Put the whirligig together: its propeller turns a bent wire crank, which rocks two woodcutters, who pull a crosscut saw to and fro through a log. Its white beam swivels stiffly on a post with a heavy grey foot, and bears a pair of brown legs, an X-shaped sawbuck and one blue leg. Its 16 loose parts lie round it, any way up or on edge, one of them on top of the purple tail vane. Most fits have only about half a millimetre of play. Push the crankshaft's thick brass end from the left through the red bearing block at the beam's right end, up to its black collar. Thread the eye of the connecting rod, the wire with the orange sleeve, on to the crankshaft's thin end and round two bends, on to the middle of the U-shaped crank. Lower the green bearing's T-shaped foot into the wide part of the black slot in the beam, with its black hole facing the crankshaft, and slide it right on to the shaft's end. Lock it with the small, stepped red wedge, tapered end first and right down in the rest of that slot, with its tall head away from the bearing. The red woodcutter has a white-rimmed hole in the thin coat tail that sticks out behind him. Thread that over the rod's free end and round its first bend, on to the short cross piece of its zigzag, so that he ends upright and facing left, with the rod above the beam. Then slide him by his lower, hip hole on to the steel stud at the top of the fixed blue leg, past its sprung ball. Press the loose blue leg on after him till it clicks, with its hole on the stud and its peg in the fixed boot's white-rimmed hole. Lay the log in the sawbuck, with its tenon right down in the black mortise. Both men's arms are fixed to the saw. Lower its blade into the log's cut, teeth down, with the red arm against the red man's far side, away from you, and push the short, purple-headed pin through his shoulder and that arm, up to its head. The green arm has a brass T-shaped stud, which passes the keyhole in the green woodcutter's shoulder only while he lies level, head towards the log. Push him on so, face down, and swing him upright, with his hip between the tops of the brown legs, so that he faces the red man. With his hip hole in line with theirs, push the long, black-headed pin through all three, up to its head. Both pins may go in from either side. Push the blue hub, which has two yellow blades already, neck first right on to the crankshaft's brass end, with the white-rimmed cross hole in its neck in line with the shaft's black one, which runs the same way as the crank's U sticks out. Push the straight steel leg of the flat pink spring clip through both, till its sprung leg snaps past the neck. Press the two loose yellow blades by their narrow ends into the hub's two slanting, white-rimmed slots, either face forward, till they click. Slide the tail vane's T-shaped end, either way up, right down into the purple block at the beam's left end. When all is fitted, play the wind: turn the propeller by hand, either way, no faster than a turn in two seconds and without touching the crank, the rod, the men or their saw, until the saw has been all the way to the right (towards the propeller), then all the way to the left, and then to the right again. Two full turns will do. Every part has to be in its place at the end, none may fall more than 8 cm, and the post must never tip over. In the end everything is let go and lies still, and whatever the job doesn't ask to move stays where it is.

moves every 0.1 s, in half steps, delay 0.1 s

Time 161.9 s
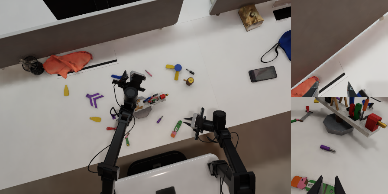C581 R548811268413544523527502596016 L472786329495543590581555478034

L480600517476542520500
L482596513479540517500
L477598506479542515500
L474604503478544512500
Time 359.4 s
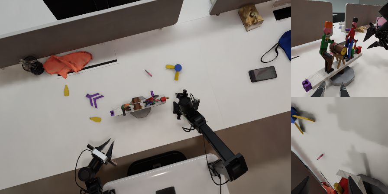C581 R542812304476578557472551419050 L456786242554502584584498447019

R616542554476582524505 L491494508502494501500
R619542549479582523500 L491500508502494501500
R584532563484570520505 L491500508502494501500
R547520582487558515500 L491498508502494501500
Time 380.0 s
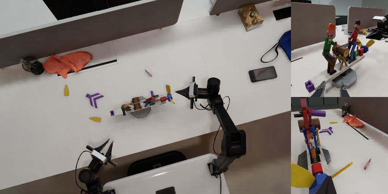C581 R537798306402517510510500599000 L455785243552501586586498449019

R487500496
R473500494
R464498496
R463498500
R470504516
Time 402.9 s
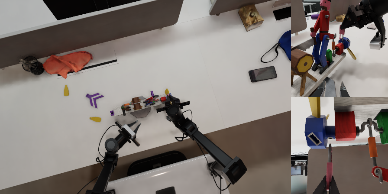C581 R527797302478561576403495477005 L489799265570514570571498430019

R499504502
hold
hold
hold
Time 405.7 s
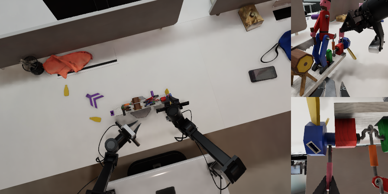C581 R526800302478560577403496476005 L489799265570514570571498430019

R500504500
R500504500
R500504500
R500504500
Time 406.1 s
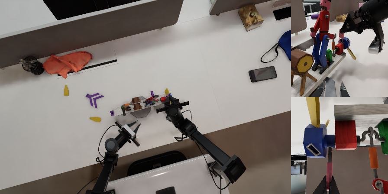C581 R526800302478560577403496476005 L489799265570514570571498430019

R500506500
R500506500
R500506500
hold
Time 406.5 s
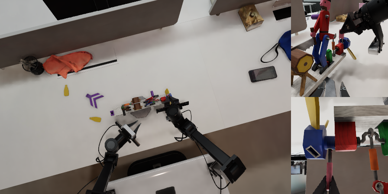C581 R526801302478560577403496476005 L489799265570514570571498430019

hold
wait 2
R500504500
R500506500
R500508500
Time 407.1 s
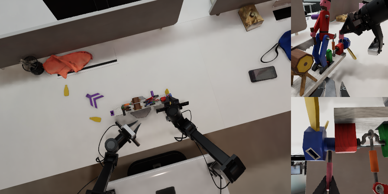C581 R526801302478560577403496476005 L489799265570514570571498430019

R500508500
R500508500
R500510500
R501514498
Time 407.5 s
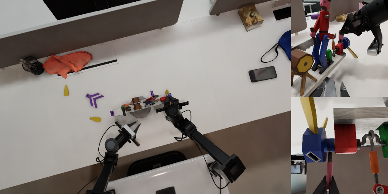C581 R526802302478559577403495476005 L489799265570514570571498430019

R501516498
R501516498497500497495
R501518496495500496495
R502520494495500496495
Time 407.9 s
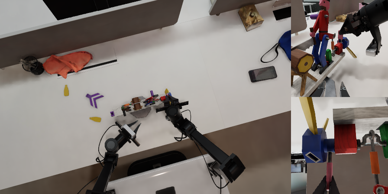C581 R526802303478558578403495477005 L489799265570514570571498430019

R502522494495500496495
R502522494493500496495
R502522492493500496495
R503522490493498494495
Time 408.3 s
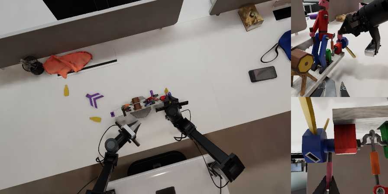C581 R526802303478558579403495477005 L489799265570514570571498430019

R503522490493498494495
R503522490493498494495
R503522490493498496495
R503520490493498496495
R503520490493498496495
R503520490493498496495
R501506496
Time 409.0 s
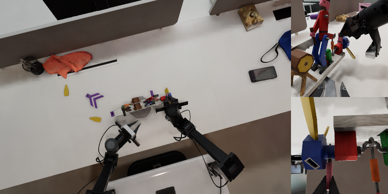C581 R526805302479561577403497476005 L489799265570514570571498430019

R500494500
R502496501
hold
hold
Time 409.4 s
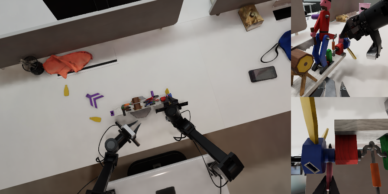C581 R526805302479561577403497476005 L489799265570514570571498430019

hold
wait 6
R499498502502500501514
R499498502502500501512
R499496502502500501509
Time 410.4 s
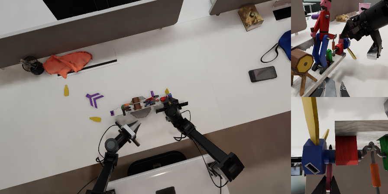C581 R527806301479562576403497476015 L489799265570514570571498430019

R496490505
R496490505
R496490505
R500484494
R502476484
R506470471
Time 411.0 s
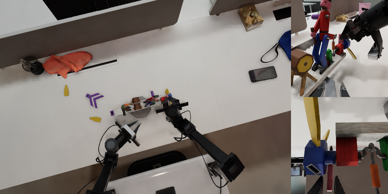C581 R527804300479561576403497475016 L489799265570514570571498430019

R510470463
R509482476
R505494491
hold
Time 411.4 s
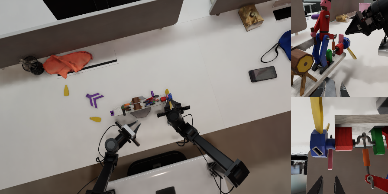C581 R528800296478561576403497475016 L489799265570514570571498430019

hold
hold
R505498495495508517500 L480506498495490503500
R512496489490516535500 L461512497490482505500
R517490484486522556500 L430526499483468510505
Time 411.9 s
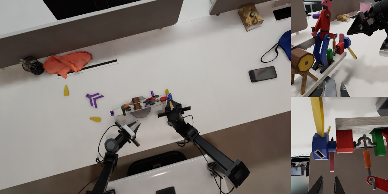C581 R529800295477561576403488480016 L486799265567516573574498433019

R518486480482526572500 L407536498476460512500
R517486478479528579500 L402534524476462512506
R513484475477528581500 L408528551478468510500
R510484478475526580500 L417520566483476510505
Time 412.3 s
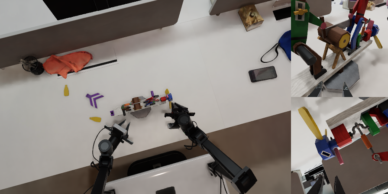C581 R535800290465558574415447501016 L469804270547530583588496452026

R509482482473524580500 L423516565485478508500
R505482489471522581500 L417518566485480508505
R505480491469522580500 L410520566483480508500
R505476491467520580500 L398524565481478507506
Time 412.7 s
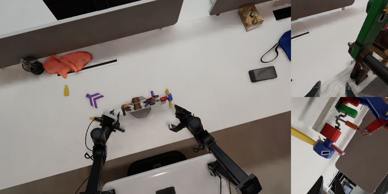C581 R538798287451550571451417525016 L453806284533539586594497465032

R505474491466516582500 L395528561482478505500
R506472487464514581500 L389532554482478505506
R507470483462510581500 L387532547482478505500
R508468479459508578500 L387532538482480505506
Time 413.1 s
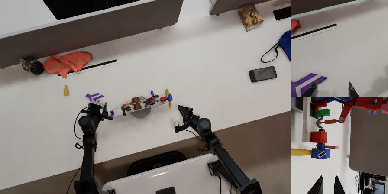C581 R540795285438539568498412548016 L433811296519549585598497479039

R509468476457506577500 L387534532482480503500
R511468470455502577500 L379540524480480503500
R512470466455498577500 L370542519479478502500
R512470460452494574500 L365546507479478502500
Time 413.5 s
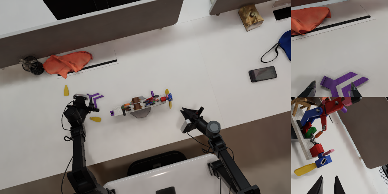C581 R544791280427525563537437568016 L409817302507558581600498493043

R513470456449492571500 L365548499479478502500
R512474449448488566500 L380546491481480501500
R513480446447484562500 L394542484482482499500
R511484455457484548500 L425532485486488498500
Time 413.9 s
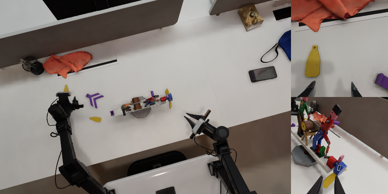C581 R547788272417512555552481583016 L385825303495567575600499507043

R506486464467486534500 L448524485490492499500
R502490480482492518500 L477512491494498500500
R499492489493494509500 L495504496
R497496495
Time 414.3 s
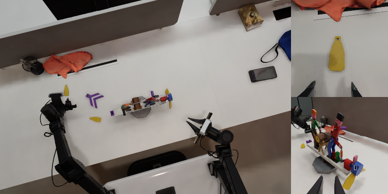C581 R548786268413506550550501587016 L379828301493570572599499510043

R497498495
R497498497
R497498497
R499498498
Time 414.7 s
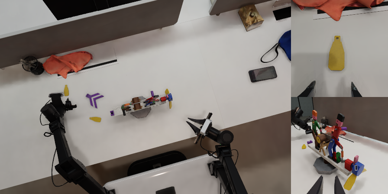C581 R548786268413506549549501587016 L379828301493570571599499510043

hold
hold
hold
hold
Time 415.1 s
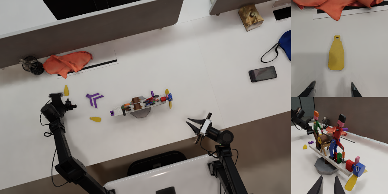C581 R548786267413506548548501587016 L379829301493570571599499510043

L499510510
L498520520
L498524522
L498522520
L497516518
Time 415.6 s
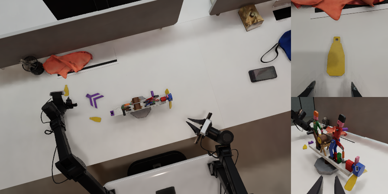C581 R548786267413506548549501587016 L379832304494570571600500510043

L498514516
L499510510
L497508510
L497508512
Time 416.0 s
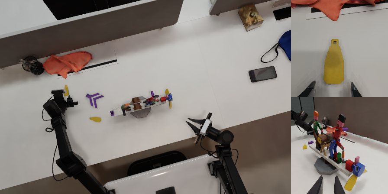C581 R548786267413506548549501587016 L378834306494570571600500509043

L497510510
L499510510
L499508512
L499506510
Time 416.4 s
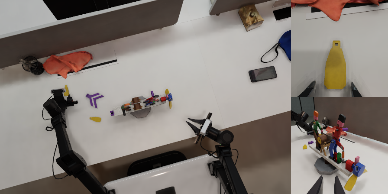C581 R548786267413506548549501587016 L378836308493570571600500510043

L498504506
hold
hold
hold
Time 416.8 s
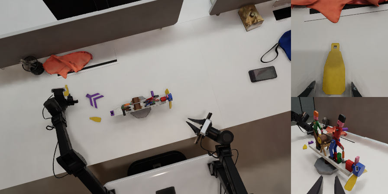C581 R548786267413506548549501587016 L378837309493570571600500510043

hold
hold
hold
hold
L500500500500500500460
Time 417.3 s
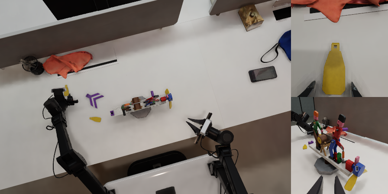C581 R548786267413506548549501587016 L378837309493570571599499510043

L500500500500500500460
L500500500500500500470
L500500500500500500473
L500500500500500500473
